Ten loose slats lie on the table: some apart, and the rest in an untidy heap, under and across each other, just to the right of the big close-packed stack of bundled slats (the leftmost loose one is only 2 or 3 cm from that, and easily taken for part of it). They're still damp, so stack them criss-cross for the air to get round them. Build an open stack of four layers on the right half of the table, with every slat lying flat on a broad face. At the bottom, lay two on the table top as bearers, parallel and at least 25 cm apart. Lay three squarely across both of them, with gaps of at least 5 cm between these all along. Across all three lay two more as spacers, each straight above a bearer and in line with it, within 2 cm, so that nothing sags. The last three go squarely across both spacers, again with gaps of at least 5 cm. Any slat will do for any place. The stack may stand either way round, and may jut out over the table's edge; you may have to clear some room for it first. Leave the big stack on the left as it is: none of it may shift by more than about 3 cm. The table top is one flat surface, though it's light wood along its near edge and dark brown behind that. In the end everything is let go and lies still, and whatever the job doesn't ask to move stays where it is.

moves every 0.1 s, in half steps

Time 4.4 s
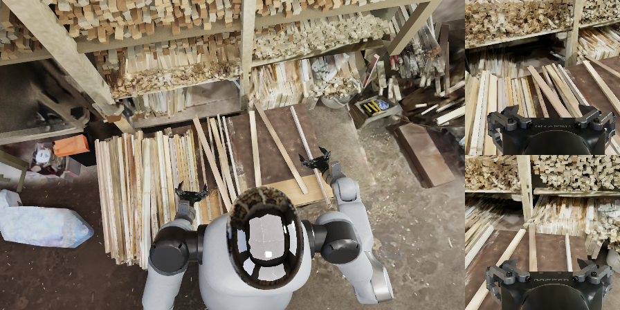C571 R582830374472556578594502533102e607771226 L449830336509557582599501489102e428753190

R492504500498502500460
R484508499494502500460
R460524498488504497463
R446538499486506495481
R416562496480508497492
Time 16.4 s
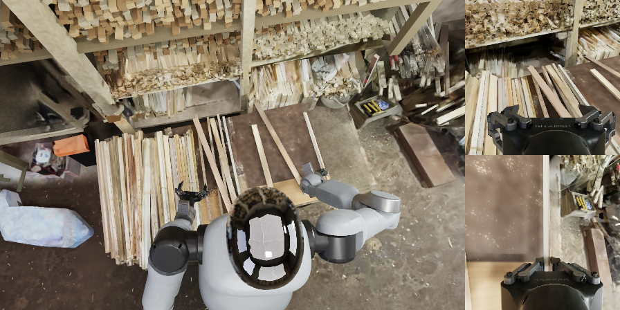C571 R615886363548575545579441515012e626761287 L449830336509557582599501489102e428753190

R505528482501500482490
R506522492501500490490
R506516496
R504508498e495498512
Re499496512
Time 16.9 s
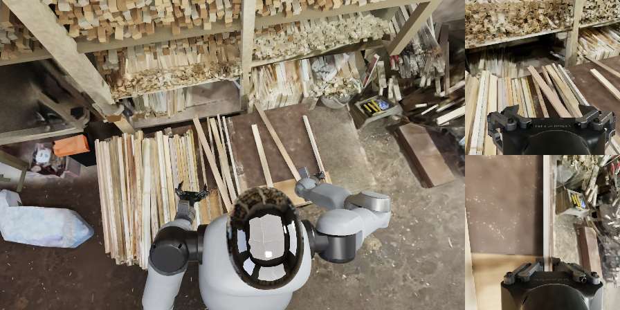C571 R615891361552572545575436515012e621766288 L449830336509557582599501489102e428753190

hold
R504498502
R504498502
hold
hold
hold
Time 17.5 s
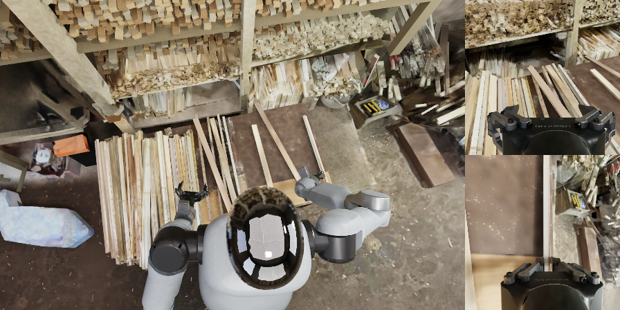C571 R616891362552572545575436515012e621766289 L449830336509557582599501489102e428753190

hold
R502500500500500500515
R500500500500500500515
R500502498500500500525
R500502498500500500517
R498502498500500500510
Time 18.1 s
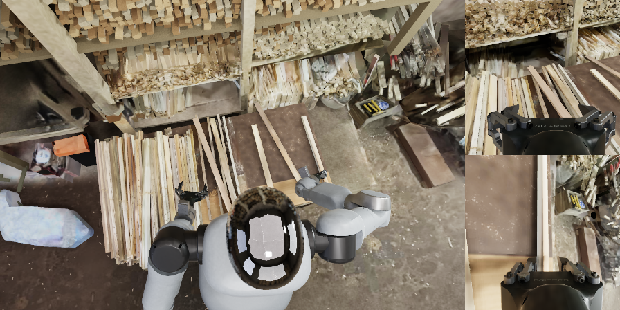C571 R616890362553572545575436515037e621765289 L449830336509557582599501489102e428753190

hold
hold
hold
hold
R498500498500500500510
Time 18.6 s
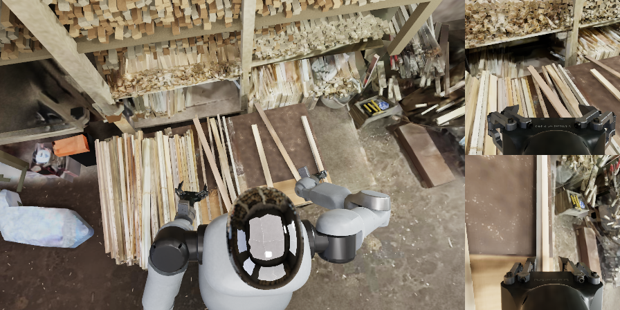C571 R616890362553572546575436514040e621765289 L449830336509557582599501489102e428753190

R500500498500500500510
R494494496500500500507
R490490493
R491480489
R491470489
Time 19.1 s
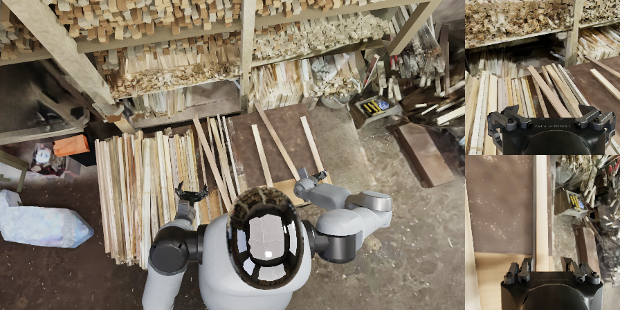C571 R614888360553572546575435515048e622765288 L449830336509557582599501489102e428753190

R482468501498500506500
R471470511497498510500
R454480536497494518500
R437492551493492524500e506476534
R420492572492490530500e500476548
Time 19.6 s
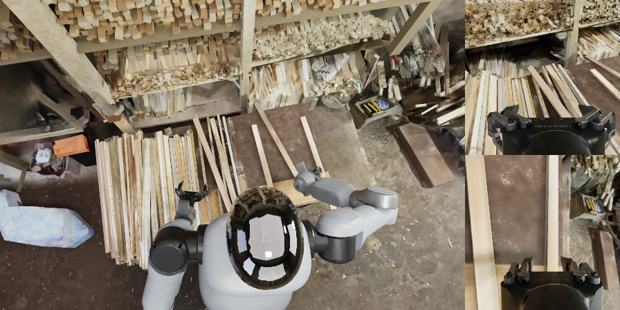C571 R605884364542580543582446520048e625760291 L449830336509557582599501489102e428753190

R406490583490488536500
R399490587490488538500
R399490591490488538500
R401496587490488538500
R407500587490490536500
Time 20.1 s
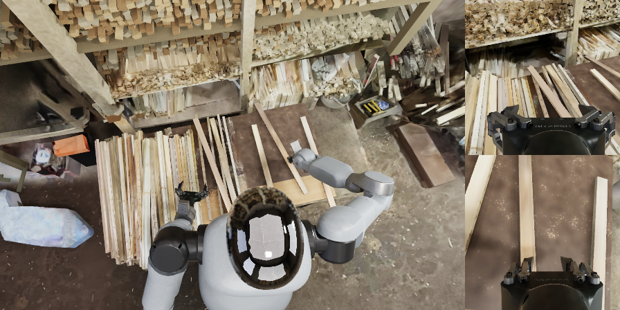C571 R577884383506593537592480535048e621757303 L449830336509557582599501489102e428753190

R426514574493492528500
R441524563493494522500e445502559
R466524538495496514500e457498548
R484514533498496508500
R497508516
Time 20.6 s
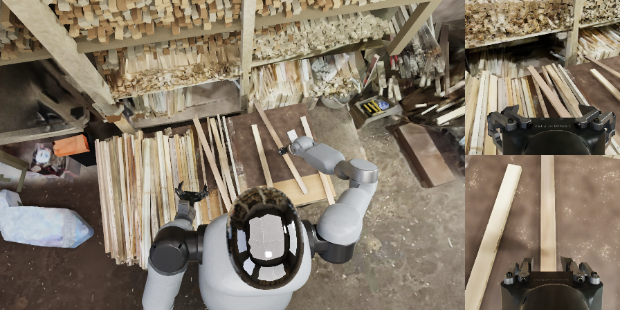C571 R562889395486594530591500541048e610758315 L449830336509557582599501489102e428753190

R501500510
R502496504
R500496504
R500496504
R500496504
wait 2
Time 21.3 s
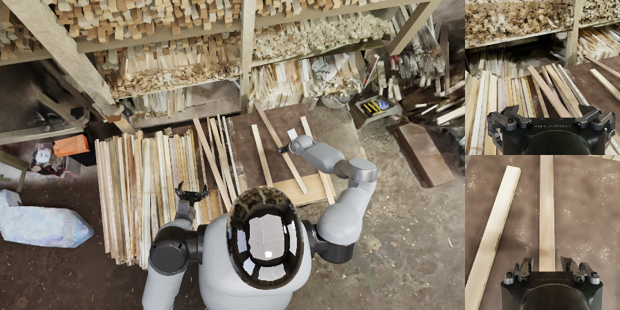C571 R562889396486594530591501541048e609758316 L449830336509557582599501489102e428753190

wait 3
R500512500
R500524500500502500500
R500528498
R498530492 Le478496507
R500522496 Le474494507
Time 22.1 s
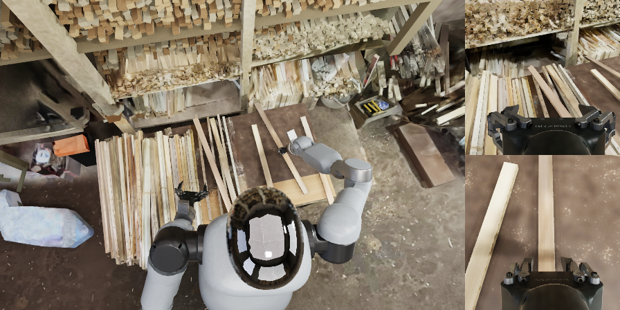C571 R562893397486594531591500540048e607760316 L448830336508557582599501489102e426753191

R500516496
R500508496500500500460
R498506494500500500460e497492510
R498506494500500500463e497490512
R500504496500498498472
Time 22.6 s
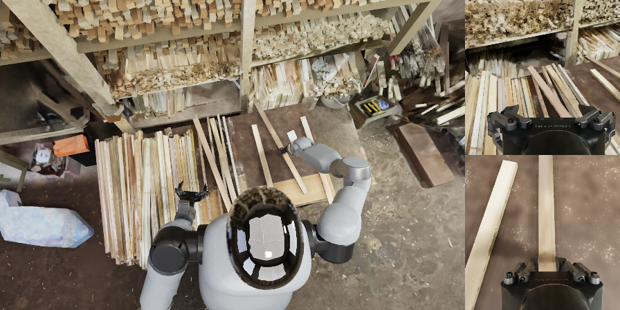C571 R562894397486594531592501540029e606759317 L449830336509557582599501489102e425753191

R500492496500500498472 Le482496505
R500482496500500500472 Le482496505
R498458498500508502490
R502436504500514500490
R496440508502526502490 L502500504494494500460
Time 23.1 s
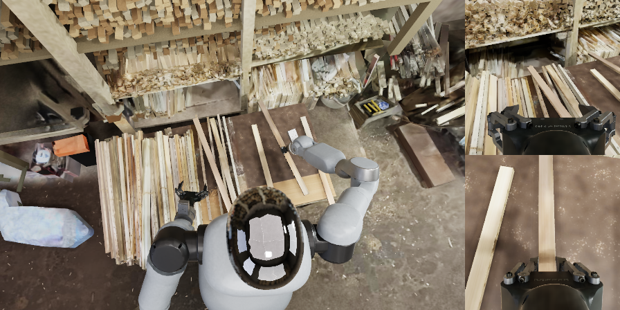C571 R563888395489594531593499536029e611756316 L449830336509557582599501489102e423752192

R494458504502538502490 L505502510486490497460
R494484492500550502490 L515494527472478493460
R497498490500558504490e489526485 L518492537460466492472
R497502490500564504490e479532487 L533478556452460490484e368610719
R498502492500564502490 L537484560444460491493e367612791
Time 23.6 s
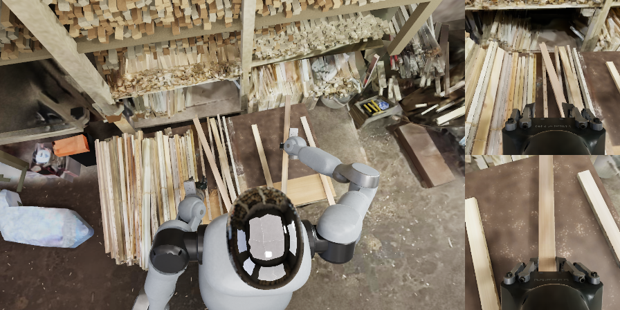C571 R566882396506594534598500482029e610761311 L452830343496577564598492516047e422770213

R495502490500564502490 L534512548436462497500e421600796
R497502490500566502490 L536534540434466497500e370532840
R496504494498538502490 L525526525446478503500e311434863
R498504494498538502490 L499552510457486514500e365430777
R510502493500558500490 L478582501467488518500e445454669
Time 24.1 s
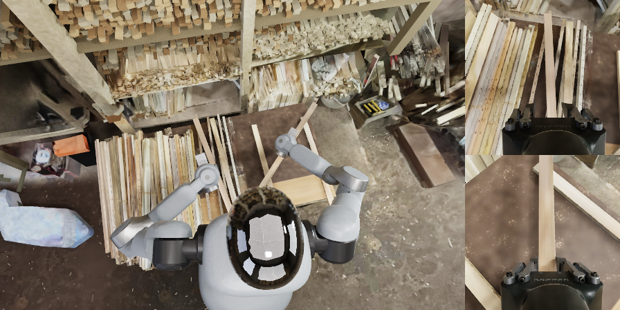C571 R567882394521594527579500439029e601768310 L462837352492593537594494535046e400773265

R499502490500566502490e442536497 L494594508489496513500
R499504488498566502490e438532499 L528600497
R501506488498564502490 L527602483
R503506490498560502490 L523600477
R502512492498548502490 L524600467
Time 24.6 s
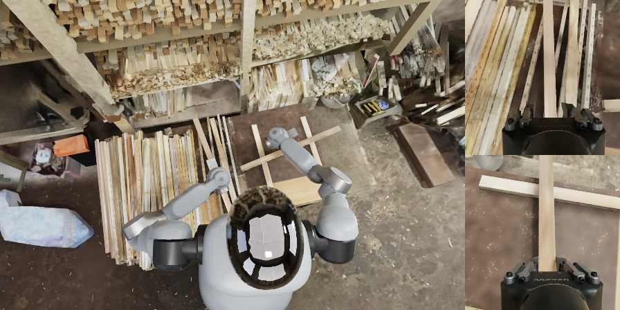C571 R569883392531594513538500408029e589774311 L469858352489593535593497535046e406777271

R502514500500538502490 L524600463
R500528498500524500490 L518592461
R498538500500512500490 L512582467
R498532496498506500490 L501558476
R500520498 L497538482e517510485
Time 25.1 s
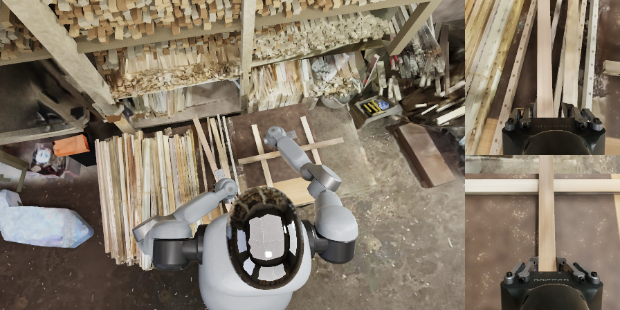C571 R569890391533594507520500402029e579775314 L476878345489593534593498535046e414782268

R498508504 L492518492e511506487
R496502502 L494508494
R496498502 L490502499
R496498502 L492502498
R496498502 L492502498
R496498502 L492502498
L492502498
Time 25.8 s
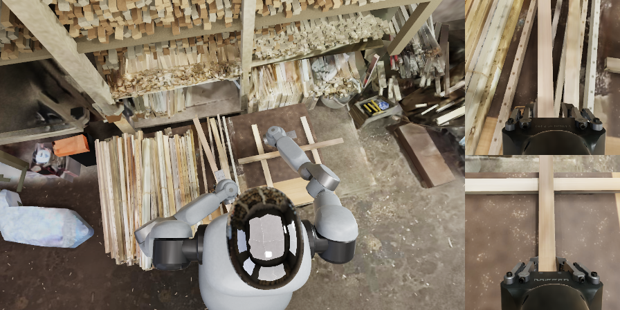C571 R569891392533594507520500402029e578775314 L476880344489593534593498536046e415783266

L494502498
L496502498
hold
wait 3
R500502500500500500518 L500512500
R500504500500500500518 L498524500
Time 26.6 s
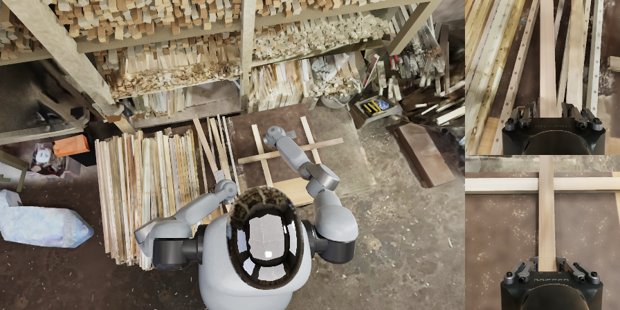C571 R569891392533594507520500402030e578775314 L475881344488593534593499536046e415783266

R500492500500500500516 L500526500
R502480498500500500506 L500522500
R508450494500492500500 L502516500
R513430487500484500500 L502510502
R519414477502468500500 L504504502500500498460
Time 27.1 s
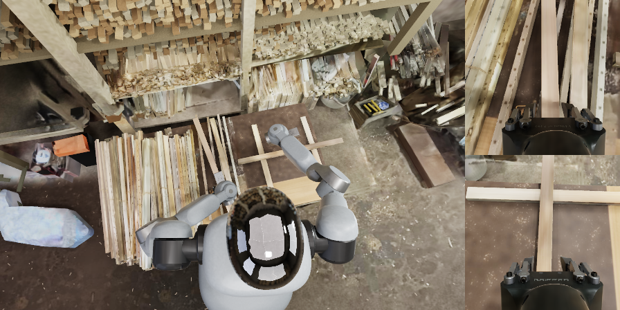C571 R571879390532594509527500404046e590773311 L475886344488593533593499536041e416784266

R522408465502454500500 L504500502500500498460
R533420452500440500500 L504498504500500500464
R535434444500430500500 L502498504500500500470
R541462436500426500500 L502488504500500500470
R543484434500424500500 L502478504500500500470
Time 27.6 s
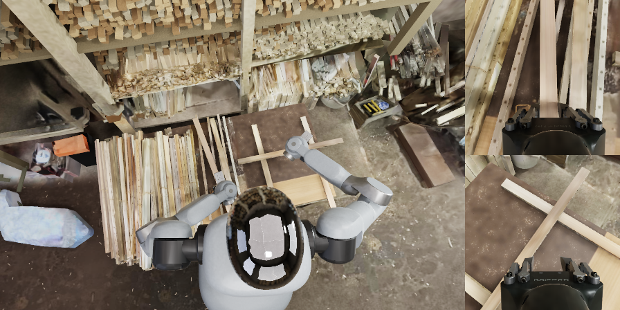C571 R579863380521594526576501435046e621761296 L475886343488594533593499536030e416784267

R546498430500426500500 L512464505502504498490
R548502428498426498500 L522454505502510498490
R550504428498428498500 L546466500502524498490
R550504430498430498500 L566480501502536498490e509504511
R545504438496442498500 L588492499500550500490e515504523
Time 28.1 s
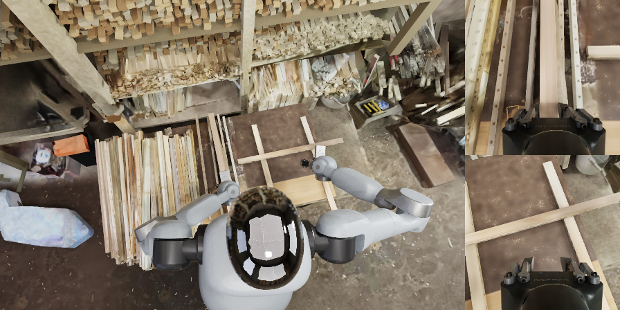C571 R589863365500594535600501496046e640742283 L484879343495594535599499516030e416783269

R537504448496454498500 L602494497500558500490
R526500469500470498500 L608496498500562498490
R519500479500482498500 L606498498502564500490
R507500490498492500500 L608498500502564500490
R506500494 L610498496500564500490e529480600
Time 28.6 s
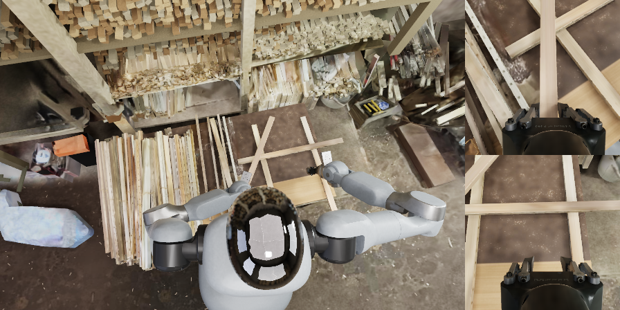C571 R593863359494594533599500517046e644734280 L513879341516594531591498459030e422781284

L604500499502564500490e534470612
R504500498 L602500501502564502490
L602502497502564502490
L604500499502564500490e577434634
L592502505502562502490e588428623
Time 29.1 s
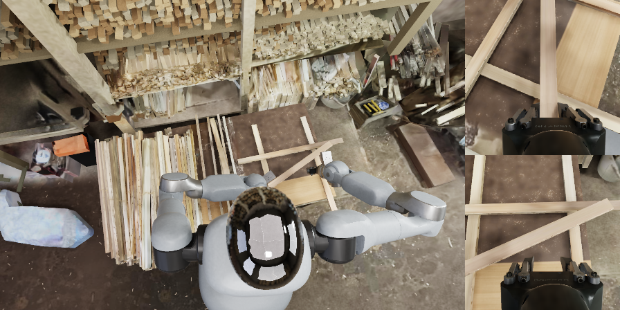C571 R593863359494594533599500517046e644734280 L542878338532593516553496415030e436771312

L586502508504558504490
L568518508504546502490
L554532507502536502490
Re501492510 L524548509502520504490e567482518
Re501492510 L511552513504510502490e537524478
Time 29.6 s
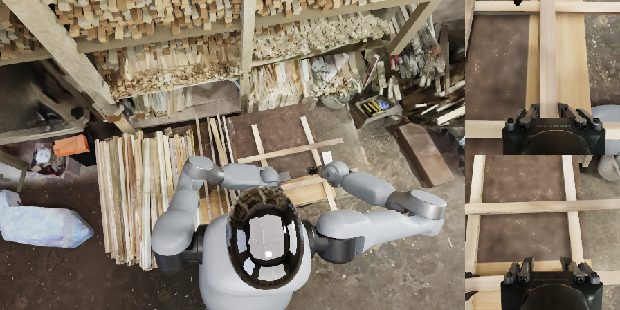C571 R593863358494594533599501516046e644734280 L558883337536593506523497403030e456762324

L497544510
L496530498
L502510500
hold
hold
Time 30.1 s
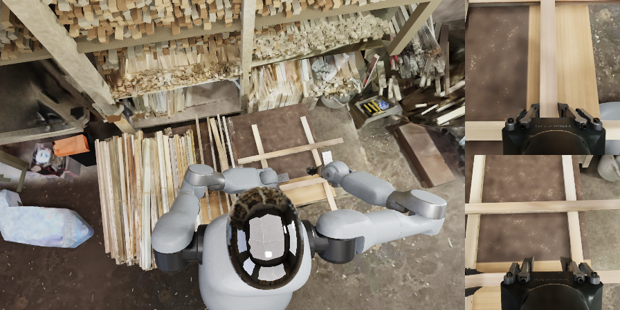C571 R593863358494594533599500517046e644733281 L557890338534594506521499402030e457769318

hold
hold
hold
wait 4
L500502500500500500516
L500504500500500500516
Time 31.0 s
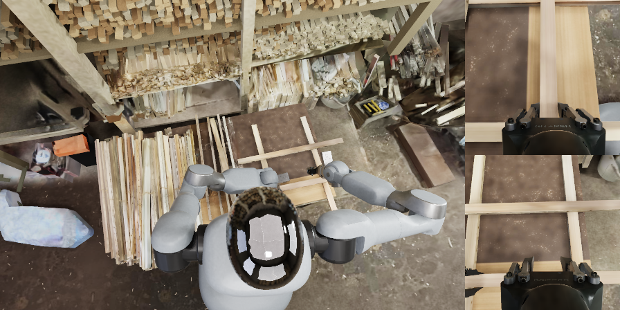C571 R593863358494594533599500517046e644733281 L557890338535594506521499402036e456769318

L500492500500498500515
L498480500500498500506
R488500501 L486450501500496498500
R476500501 L472426505500492498500e449450549
R440500501500496502500 L444406507502484498500e423428562
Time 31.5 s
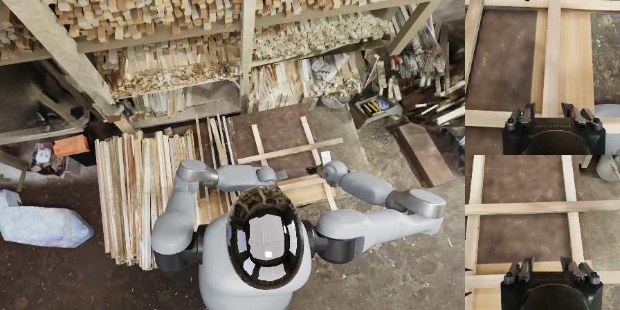C571 R591863359495594533599500516046e643735282 L552879339534594508528498404046e447764321

R414500500 L424398506504480500500
R380498500 L392400500502470498500
R360498501500496502500 L380394500502464496500
R344496502502494504500 L366394499502460496500e352452466
R342496502502494504500 L372390501502460494500
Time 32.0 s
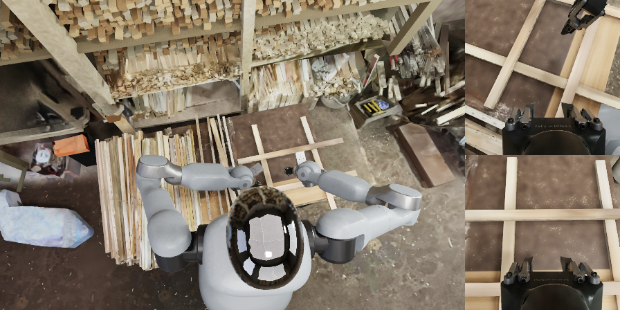C571 R562864359495594533598499518046e633749290 L519855343529593521558500419046e414751320

R342496500500494502500 L370406501502460494500
R342496500500494502500 L368418505502460496500
R346498500 L364448503502458496500e397438435
R350500500500496502500 L364470505504458496500e410440429
R348510500 L358490505502458500500
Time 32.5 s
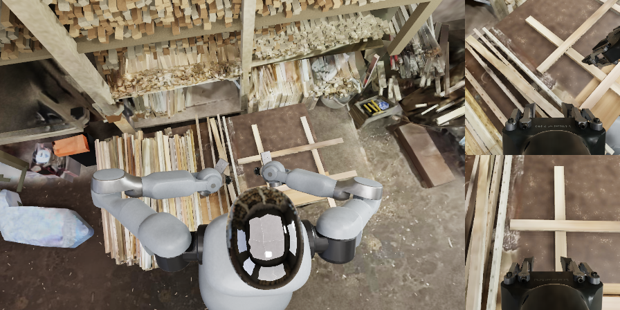C571 R524863359493594533598499521046e611766301 L483841346521592534585500448046e386737303

R348518500500496502500 L358496505500458498500
R354542498500494502500 L355498509502456498500
R360560501 L353500508502456500500
R386570498 L361500507502458498500
R404570495498498500500 L361498509502458498500e466460420
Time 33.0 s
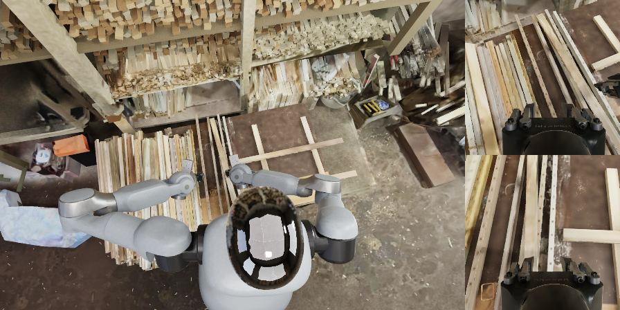C571 R490875360491594534597501524046e583778308 L446840348508591541599498485046e372725283

R440554495 L377500508500464500500e477470435
R462534496 L399500509502470500500
R484516497e477496511 L436500507502480500500
R492506494e491494514 L456502502500488502500
L480502503
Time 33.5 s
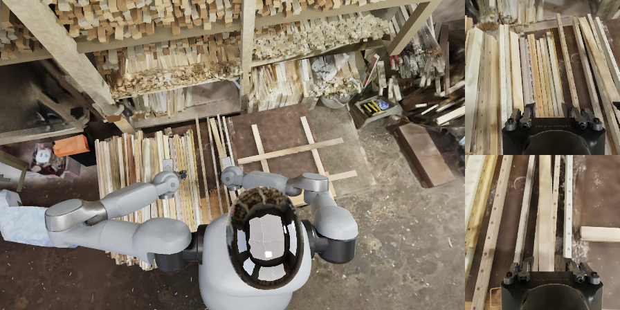C571 R484881359491594533597500525046e573779310 L428840350500590543600498504046e368719273

R496500502 L490502501
L496500500
R496500500
R494498498
R496498500
